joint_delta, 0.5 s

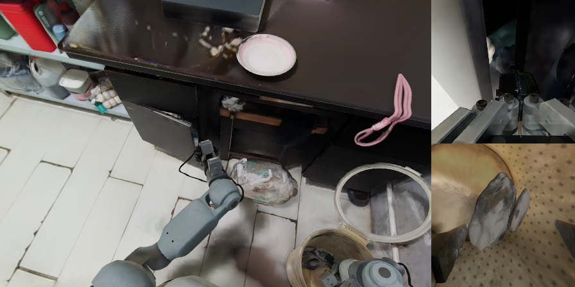R joints -53 20 -18 109 -47 23 -45, 298 -273 168, 11 25 -96, 45 85 27, 87. L joints 62 -76 -8 -104 -31 17 -72, 528 324 354, 69 64 -34, 68 -74 0, 0. Camera 111 81 1195, 44 18 -88, 39 -92 0

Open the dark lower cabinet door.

R522304563642663505491501 L517525474485482501519500
